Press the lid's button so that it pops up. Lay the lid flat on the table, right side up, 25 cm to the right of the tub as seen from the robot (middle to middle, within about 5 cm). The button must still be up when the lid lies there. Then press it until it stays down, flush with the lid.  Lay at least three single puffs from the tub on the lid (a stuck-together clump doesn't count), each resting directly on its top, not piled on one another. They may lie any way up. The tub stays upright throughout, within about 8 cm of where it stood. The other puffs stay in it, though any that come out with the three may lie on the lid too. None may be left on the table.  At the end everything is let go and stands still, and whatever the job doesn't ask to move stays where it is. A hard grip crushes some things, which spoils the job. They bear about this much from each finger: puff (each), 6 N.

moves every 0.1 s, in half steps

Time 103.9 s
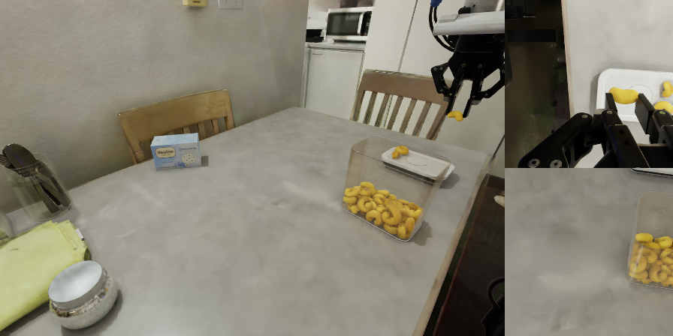C531 R609547380501600494433505574025e635422284

R544556563508502502500
R536568561508504502500
R536582563510504504500
R528572553508504504500
R521584543506500504500
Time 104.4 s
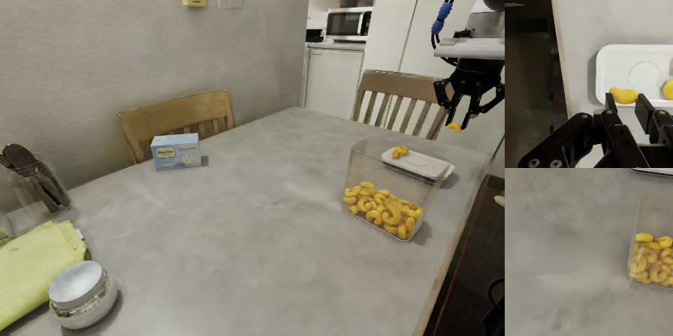C531 R618557388502600499437502577025e631424293

R515592536
R511598532
R509586528
R507580526
R503568524
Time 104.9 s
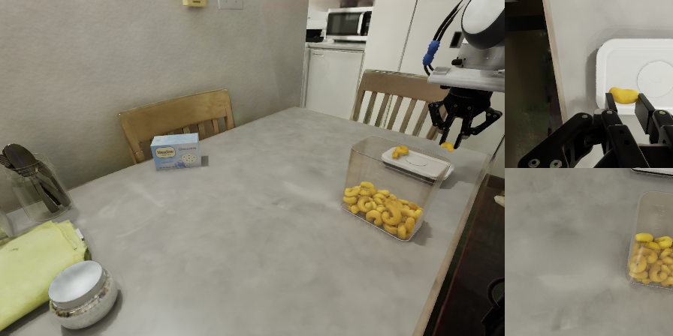C531 R620571390501600499437502577025e626429302

R499560524
R497554524
R497542524
R499538524
R499536524
